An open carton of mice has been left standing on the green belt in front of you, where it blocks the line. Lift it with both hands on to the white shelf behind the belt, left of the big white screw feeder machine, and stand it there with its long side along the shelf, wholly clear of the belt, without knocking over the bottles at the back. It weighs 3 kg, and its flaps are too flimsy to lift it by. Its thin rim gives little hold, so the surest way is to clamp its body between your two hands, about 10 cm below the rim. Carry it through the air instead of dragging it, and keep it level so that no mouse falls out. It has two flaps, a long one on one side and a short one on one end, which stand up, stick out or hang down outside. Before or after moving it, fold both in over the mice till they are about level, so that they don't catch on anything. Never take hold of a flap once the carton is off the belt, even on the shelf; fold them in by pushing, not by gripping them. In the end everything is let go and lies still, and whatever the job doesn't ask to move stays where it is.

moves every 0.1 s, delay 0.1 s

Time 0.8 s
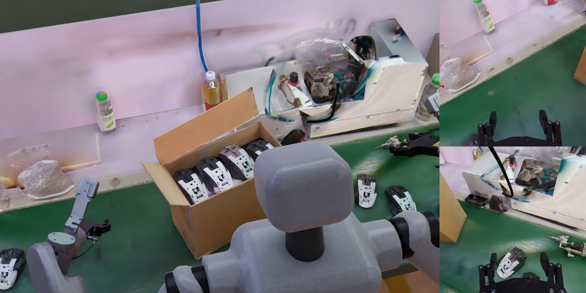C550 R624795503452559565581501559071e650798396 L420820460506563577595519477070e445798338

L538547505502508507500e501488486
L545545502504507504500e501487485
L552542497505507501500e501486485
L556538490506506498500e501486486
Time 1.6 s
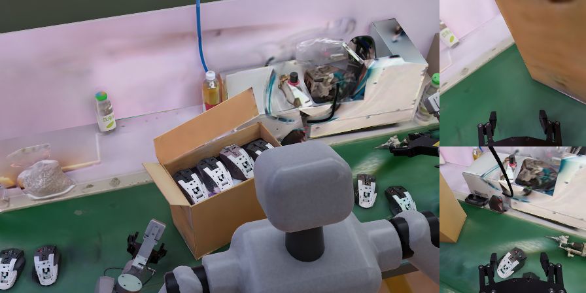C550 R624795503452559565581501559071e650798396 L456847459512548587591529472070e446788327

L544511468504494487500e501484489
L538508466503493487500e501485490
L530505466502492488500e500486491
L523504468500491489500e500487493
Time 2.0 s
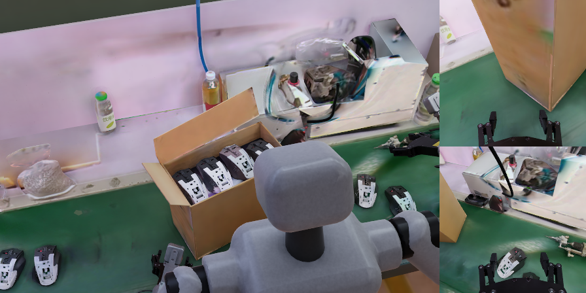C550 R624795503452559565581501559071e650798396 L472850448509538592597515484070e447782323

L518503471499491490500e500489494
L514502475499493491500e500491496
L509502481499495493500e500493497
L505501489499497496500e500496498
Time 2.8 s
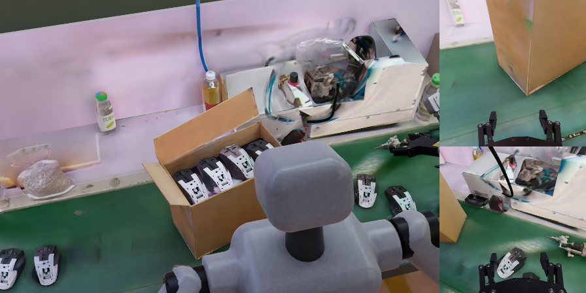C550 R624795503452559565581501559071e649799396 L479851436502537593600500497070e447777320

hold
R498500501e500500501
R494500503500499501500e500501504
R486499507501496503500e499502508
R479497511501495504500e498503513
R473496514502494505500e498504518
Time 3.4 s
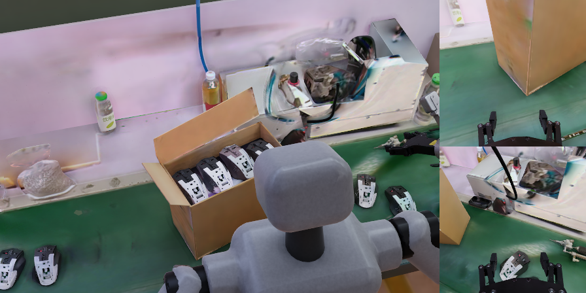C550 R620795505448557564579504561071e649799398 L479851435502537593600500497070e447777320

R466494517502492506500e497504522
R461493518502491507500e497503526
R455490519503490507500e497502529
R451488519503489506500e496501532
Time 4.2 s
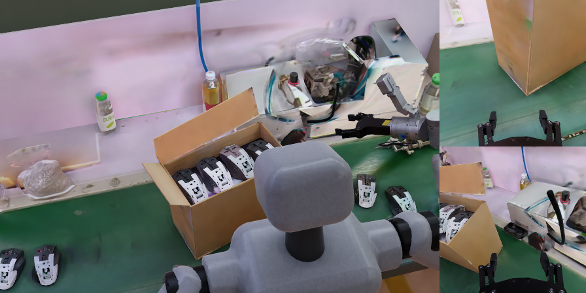C550 R583790516423544546557514581071e645800420 L479851435502537593600500497070e447777320

R444483511502488502500e495488538
R445485508501488500500e495484539
R449486508501489499500e495480538
R452488507502490498500e495478536
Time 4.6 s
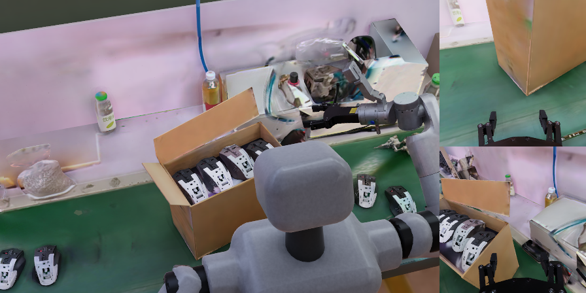C550 R560785519415541532541515590071e642795435 L479851435502537593600500497070e447777320

R457490506501491497500e495475534
R462493505501492495500e496472532
R469495508501494493500e497470529
R476497509501496493500e497469526
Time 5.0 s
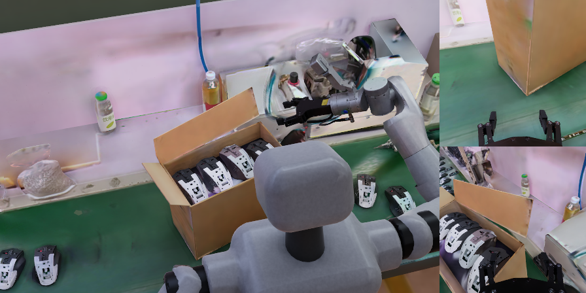C550 R542783520413545521530514594071e640786447 L479851435502537593600500497070e447777320

R482498511502498493500e498468522
R488501513502500492500e499468519
R494501515501501491500e499468517
R500501517502502491500e499468514
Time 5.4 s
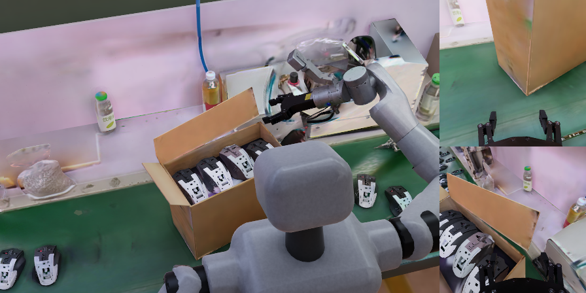C550 R534785523418554519528511595071e639774456 L479851435502537593600500497070e447777320

R504500519502503492500e500470511
R509500520502504492500e501471508
R512500520502505493500e501474506
R513498519502505494500e502476504
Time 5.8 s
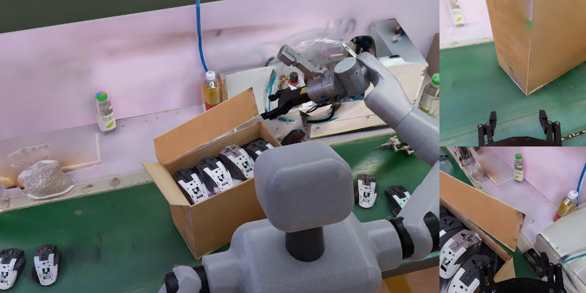C550 R535787529425562523533506594071e638763461 L479851435502537593600500497070e447777320

R514498518502505495500e501479503
R514497516502504495500e501483501
R513498513502504496500e501486501
R510497510501503498500e501490500
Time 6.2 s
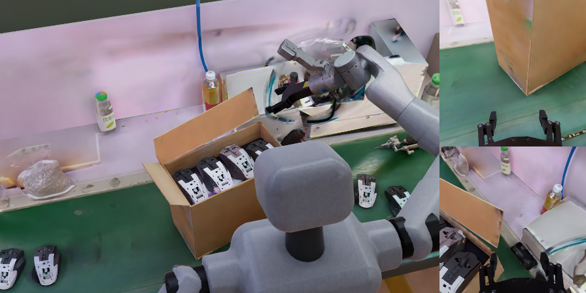C550 R539787535431567528539501592071e638755462 L479851435502537593600500497070e447777320

R507498507e501494500
R504498504e501497500
R502499501
hold
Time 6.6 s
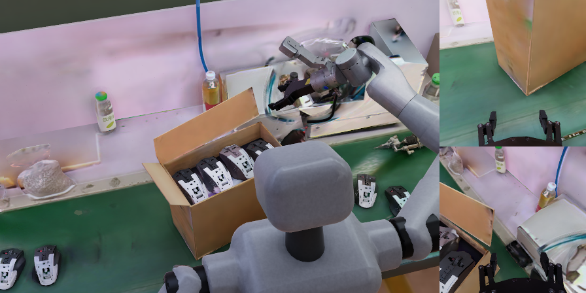C550 R541787538433568530540500591071e639753462 L479851435502537593600500497070e447777320

hold
hold
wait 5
R497501505500500499500
R493501510
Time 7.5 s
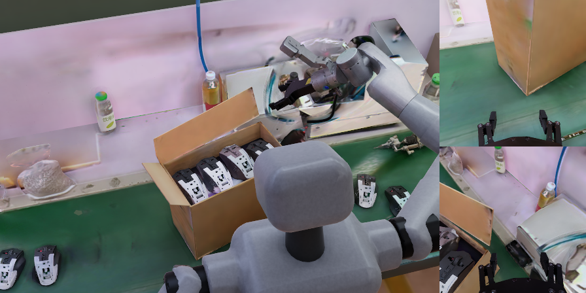C550 R542787538433568530541500591071e638753462 L479851435502537593600500497070e447777320

R489500512
R490500508
R490500508
R489501510500499499500
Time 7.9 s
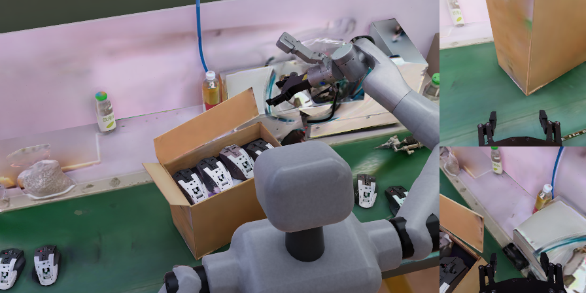C550 R540787542434568530541500591071e635752464 L479851435502537593600500497070e447777320

R488501511
R490500508
R490500508
R489501510499499499500
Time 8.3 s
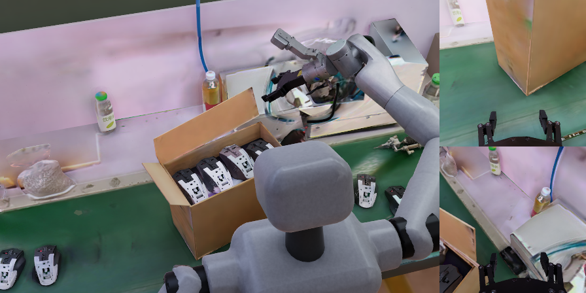C550 R537787546434569530541499591071e630751467 L479851435502537593600500497070e447777320

R488501511
R490500508
R489500507
R488501509500498499500
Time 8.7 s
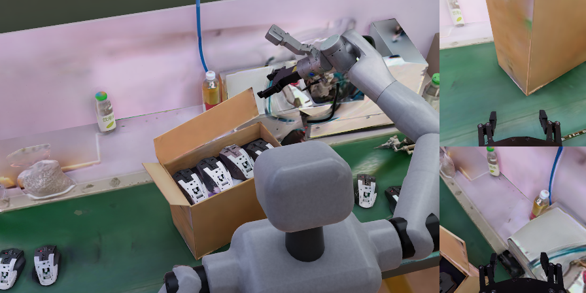C550 R534787550434570529541500591071e624750470 L479851435502537593600500497070e447777320

R486501509
R489500507
R487502501500497499500
R484503497500496499500
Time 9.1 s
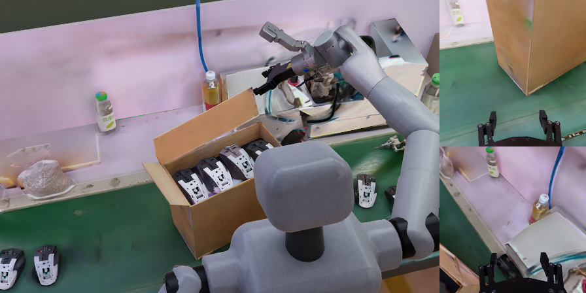C550 R530788553434570528539500592071e619749472 L479851435502537593600500497070e447777320

R481503496500495500500
R487502497500496500500
R489502495500496499500
R487502492500495500500
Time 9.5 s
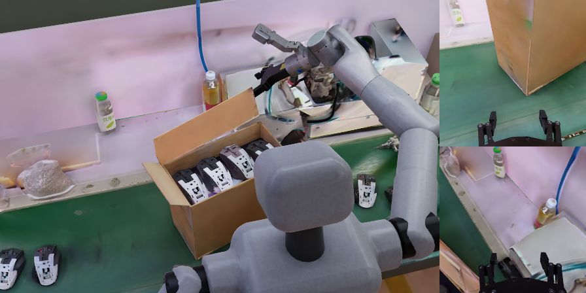C550 R526789552433570524534500594071e615749473 L479851435502537593600500497070e447777320

R484502490500495500500
R489502493500497500500
R495498491
R499494488
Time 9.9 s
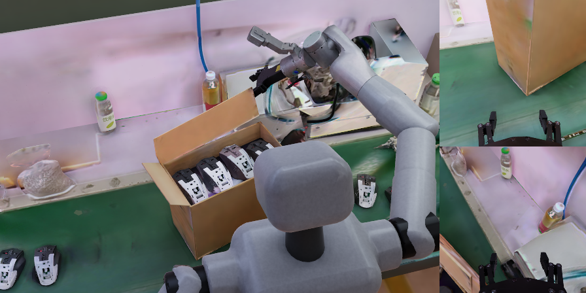C550 R522789549432570521529499596071e614748473 L479851435502537593600500497070e447777320

R504491489500499500500
R504493493
R504494492
R505494489
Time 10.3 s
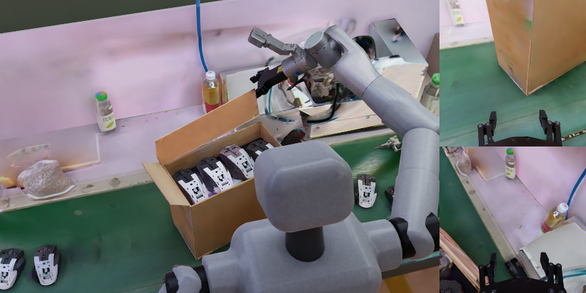C550 R523786546432570521528499596071e617748472 L479851435502537593600500497070e447777320

R506493488
R505495491
R505497491
R506498489
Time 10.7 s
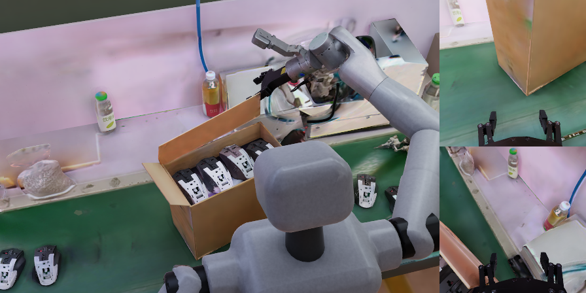C550 R525784542432570521528499596071e622748470 L479851435502537593600500497070e447777320

R507498487
R506499490
R506501491
R507503489
